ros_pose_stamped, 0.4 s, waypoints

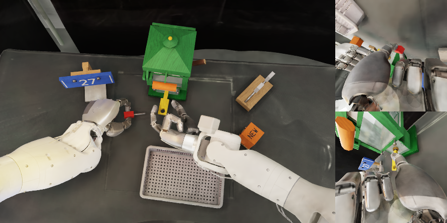R 525 23 101, 95 31 -7, 31 -95 -10, 43, tips -52 -68 200, -49 -121 200, -25 -77 96, -5 -80 91, 13 -87 82. L 512 137 48, 19 -44 -88, 97 22 10, 14, tips -42 83 193, -42 106 193, -25 77 98, -4 79 93, 14 85 83. Camera 237 13 950, 30 0 -95, 1 -100 0
right_pose: {position: {x: 0.5248, y: 0.0225, z: 0.1011}, orientation: {x: -0.726, y: -0.081, z: -0.668, w: 0.140}}
right_gripper: {position: 0.0426}
right_thumb: {thumb_x: -0.0515, thumb_y: -0.0677, thumb_z: 0.2000}
right_index: {index_x: -0.0487, index_y: -0.1206, index_z: 0.2002}
right_middle: {middle_x: -0.0255, middle_y: -0.0774, middle_z: 0.0964}
right_ring: {ring_x: -0.0052, ring_y: -0.0804, ring_z: 0.0908}
right_little: {little_x: 0.0128, little_y: -0.0866, little_z: 0.0815}
left_pose: {position: {x: 0.5121, y: 0.1365, z: 0.0476}, orientation: {x: 0.615, y: 0.749, z: -0.111, w: 0.220}}
left_gripper: {position: 0.0144}
left_thumb: {thumb_x: -0.0416, thumb_y: 0.0830, thumb_z: 0.1927}
left_index: {index_x: -0.0417, index_y: 0.1063, index_z: 0.1929}
left_middle: {middle_x: -0.0253, middle_y: 0.0770, middle_z: 0.0979}
left_ring: {ring_x: -0.0040, ring_y: 0.0790, ring_z: 0.0931}
left_little: {little_x: 0.0143, little_y: 0.0848, little_z: 0.0825}

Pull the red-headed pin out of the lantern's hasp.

right_pose: {position: {x: 0.5247, y: 0.0228, z: 0.1011}, orientation: {x: -0.727, y: -0.082, z: -0.668, w: 0.141}}
right_gripper: {position: 0.0452}
right_thumb: {thumb_x: -0.0512, thumb_y: -0.0683, thumb_z: 0.1999}
right_index: {index_x: -0.0484, index_y: -0.1198, index_z: 0.2000}
left_pose: {position: {x: 0.5115, y: 0.1355, z: 0.0218}, orientation: {x: 0.611, y: 0.752, z: -0.115, w: 0.220}}
left_gripper: {position: 0.0000}
left_index: {index_x: -0.0416, index_y: 0.1061, index_z: 0.1928}
left_ring: {ring_x: -0.0041, ring_y: 0.0790, ring_z: 0.0931}
